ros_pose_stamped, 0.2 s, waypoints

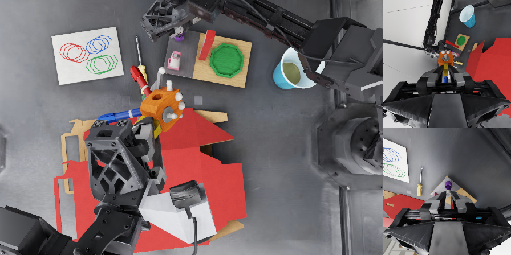R 261 -43 71, -15 -7 -99, 54 -84 -2, 13. L 30 12 353, 71 -27 -65, -70 -27 -66, 12. Camera 1 -9 867, 6 -7 -100, -2 -100 7
right_pose: {position: {x: 0.2614, y: -0.0426, z: 0.0706}, orientation: {x: 0.956, y: 0.280, z: -0.080, w: 0.013}}
right_gripper: {position: 0.0132}
left_pose: {position: {x: 0.0295, y: 0.0123, z: 0.3532}, orientation: {x: -0.691, y: 0.589, z: -0.394, w: 0.142}}
left_gripper: {position: 0.0119}

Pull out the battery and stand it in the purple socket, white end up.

right_pose: {position: {x: 0.2597, y: -0.0429, z: 0.0587}, orientation: {x: 0.956, y: 0.280, z: -0.083, w: 0.018}}
right_gripper: {position: 0.0000}
left_pose: {position: {x: 0.0295, y: 0.0123, z: 0.3530}, orientation: {x: -0.691, y: 0.589, z: -0.394, w: 0.142}}
left_gripper: {position: 0.0000}
